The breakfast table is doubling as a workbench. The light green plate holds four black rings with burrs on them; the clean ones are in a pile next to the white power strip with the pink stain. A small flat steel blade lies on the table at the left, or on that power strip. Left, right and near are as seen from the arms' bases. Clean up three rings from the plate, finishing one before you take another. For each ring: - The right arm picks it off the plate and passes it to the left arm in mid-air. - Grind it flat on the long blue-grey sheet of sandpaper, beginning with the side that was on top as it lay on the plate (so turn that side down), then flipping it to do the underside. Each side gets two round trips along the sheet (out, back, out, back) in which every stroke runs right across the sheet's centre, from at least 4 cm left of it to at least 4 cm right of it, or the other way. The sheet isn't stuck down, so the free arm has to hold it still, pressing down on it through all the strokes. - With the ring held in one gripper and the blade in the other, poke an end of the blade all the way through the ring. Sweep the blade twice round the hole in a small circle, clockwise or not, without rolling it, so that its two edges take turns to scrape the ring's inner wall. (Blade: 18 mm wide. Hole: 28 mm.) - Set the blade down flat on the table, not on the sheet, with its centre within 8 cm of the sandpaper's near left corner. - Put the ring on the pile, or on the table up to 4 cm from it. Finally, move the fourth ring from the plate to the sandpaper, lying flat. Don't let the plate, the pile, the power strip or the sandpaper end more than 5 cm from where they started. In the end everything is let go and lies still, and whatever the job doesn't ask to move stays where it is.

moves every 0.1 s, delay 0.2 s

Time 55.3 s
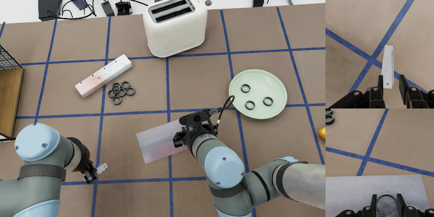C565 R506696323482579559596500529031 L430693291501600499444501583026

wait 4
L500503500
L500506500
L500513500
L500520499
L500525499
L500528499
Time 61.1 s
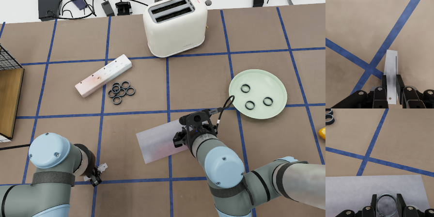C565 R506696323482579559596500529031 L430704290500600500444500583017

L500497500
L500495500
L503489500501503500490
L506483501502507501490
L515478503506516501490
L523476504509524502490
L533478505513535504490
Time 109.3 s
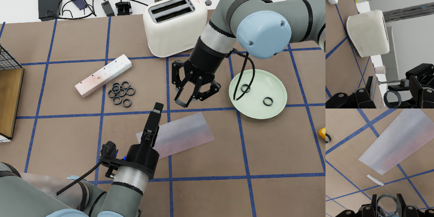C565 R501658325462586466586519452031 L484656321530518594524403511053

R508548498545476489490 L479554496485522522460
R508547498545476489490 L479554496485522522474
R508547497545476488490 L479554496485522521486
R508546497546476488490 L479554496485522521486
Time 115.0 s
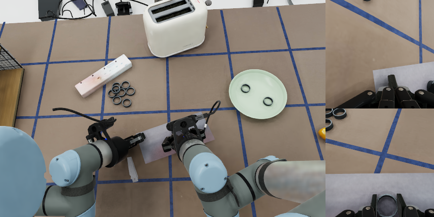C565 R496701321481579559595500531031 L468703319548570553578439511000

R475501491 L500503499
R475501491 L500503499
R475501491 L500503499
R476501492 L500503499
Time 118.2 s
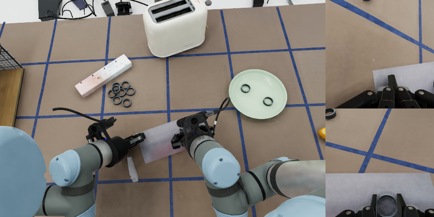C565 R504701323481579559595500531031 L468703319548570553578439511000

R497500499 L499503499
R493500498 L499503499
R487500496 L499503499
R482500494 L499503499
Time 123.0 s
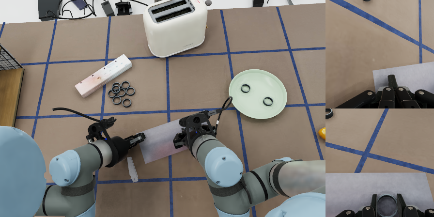C565 R506701324481579558595500531031 L468703319548570553578439511000

R501482500 L499503499
R501478500 L499503498
R501482500 L500503498
R501488500 L500503498
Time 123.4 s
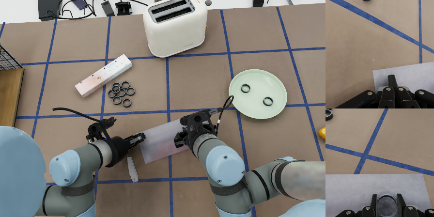C565 R506698324481579558595500531031 L468703319548570553578439511000

R500494500 L500503499
R500498501 L499503499
R500500500 L499503499
L499503499
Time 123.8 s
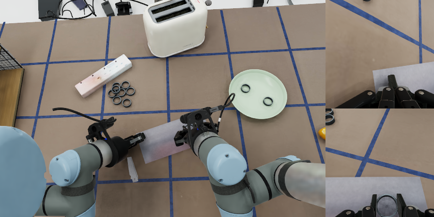C565 R506696324481579558595500531031 L468703319548570553578439511000

L499503498
L500503498
L500503498
L500503499
L499503499
L499503499
L499503499
L499503499
L500503498
L500503498
L500500498
L499498498
L498491495497500502526
L498484493496500504526
L495477484490501508526
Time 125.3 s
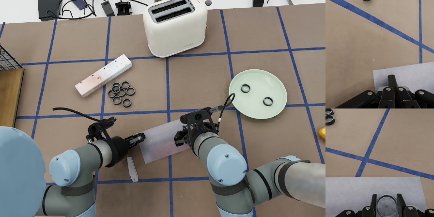C565 R506696324481579559595500531031 L468703319548571552578439511000

L493473476485501512525
L490474464478501517512
L487475454473501522500
L485477446470501526500
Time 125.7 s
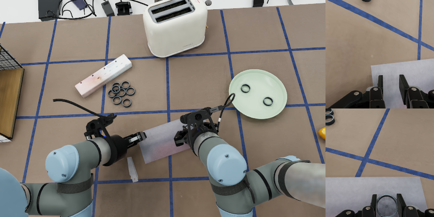C565 R506696324481579559595500531031 L467697315542579545583446517026

L483478441468501529500
L482482442469500529500
L482485444471500529500
L485491454476500525500
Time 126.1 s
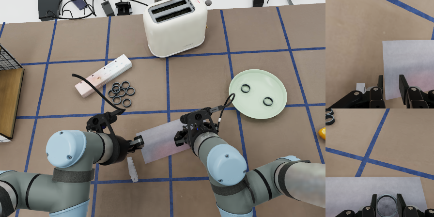C565 R506696324481579559595500531031 L464693305527593526591467526026

L488496463481500520500
L492500475487500514500
L495502484492500509500
L497502491496500505500
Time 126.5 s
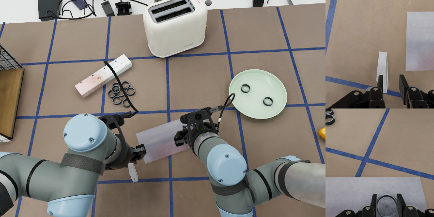C565 R506696324481579559595500531031 L460691293506600505595493530026

L499502495498500503500
L500501498
L500501499
hold
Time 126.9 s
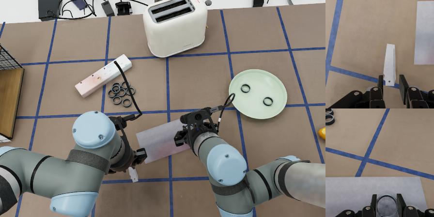C565 R506696324481579559595500531031 L459691290500600500595500531026

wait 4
L500503500
L500506500
L501514501
L501522501
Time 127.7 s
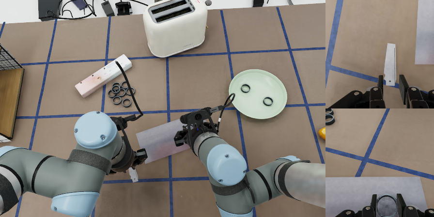C565 R506696324481579559595500531031 L459692290499600500595501531026

L501529500
L501534500
L501531500
L500526500
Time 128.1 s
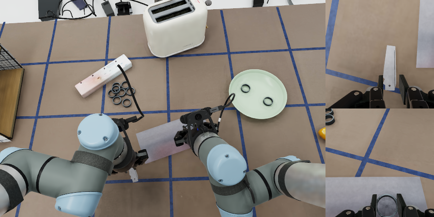C565 R506696324481579559595500531031 L459697290499600500595501531026

L500518499
L500512499
L500507499
L500504499
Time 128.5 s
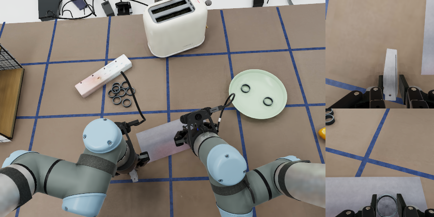C565 R506696324481579559595500531031 L460703291499600500595501531026

L500502499
hold
hold
hold
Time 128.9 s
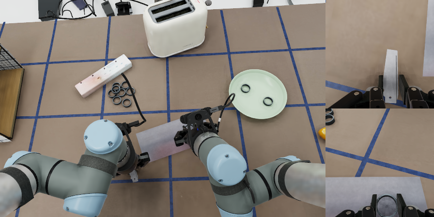C565 R506696324481579559595500531031 L460704290499600500595501531026

hold
L500501500500500500493
L500501500500500500493
L500501500500500500493
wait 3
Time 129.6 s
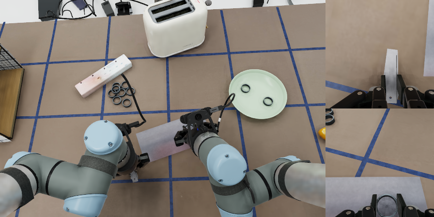C565 R506696324481579559595500531031 L460704290499600500595501531019

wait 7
L500501500
hold
hold
hold
hold
hold
L500501500500500500481
L500501500500500500481
L500501500500500500481
hold
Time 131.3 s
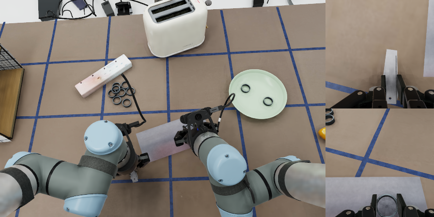C565 R506696324481579559595500531031 L460704290500600500595500531019

L499499499499500500483
L499499499499500500483
L500500500500500500483
hold
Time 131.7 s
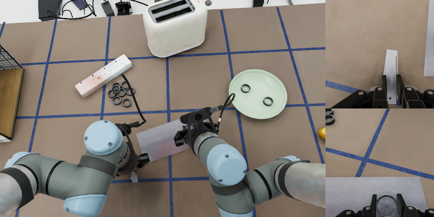C565 R506696324481579559595500531031 L459704290499600500595501531017

hold
hold
hold
hold
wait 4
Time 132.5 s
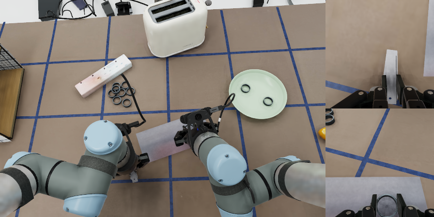C565 R506696324481579559595500531031 L460704290499600500595500531017

L500498499
L500496499
L501490499501501500490
L503484500503501500490
R500498500498500500490 L509479502507503500490
R499497499497501500490 L513476503511504500490
R497490498491503499490 L520477505516506501490
R496484498486505498490 L525478506521508501490
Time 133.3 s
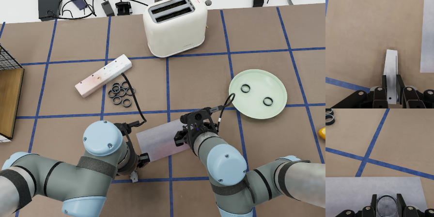C565 R506696324481579558595500531031 L460701290499600502596500530017

R493473496477509496490 L529481507524509502490
R491464494470511495490 L532482507526510502490
R489456492463514493490 L534483507527511503490
R488449490458515493490 L534484507528511504490
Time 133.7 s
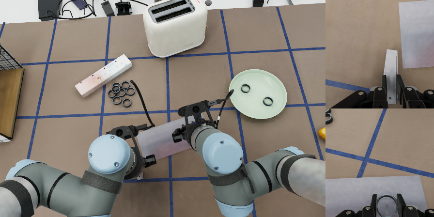C565 R505693323485585550596502527031 L466696292499598518597497523017

R486446488457516492490 L535485507528511504490
R483444486456516492490 L535485507528510505490
R475449483461515493490 L534484507528510505490
R467455481466513494490 L534484507528509505490
